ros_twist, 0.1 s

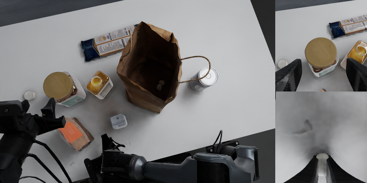R 115 127 13, -1 12 -99, 99 15 1, 9. L 314 238 296, 69 -13 -71, -19 -98 0, 60. Camera 204 15 791, 16 -6 -99, -25 -97 2

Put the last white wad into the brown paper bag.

right_twist: {linear: {x: 0.001, y: -0.010, z: 0.104}, angular: {x: 0.00, y: 0.00, z: 0.00}}
right_gripper: {position: 0.000}
left_twist: {linear: {x: 0.000, y: 0.000, z: 0.000}, angular: {x: 0.00, y: 0.00, z: 0.00}}
left_gripper: {position: 0.060}
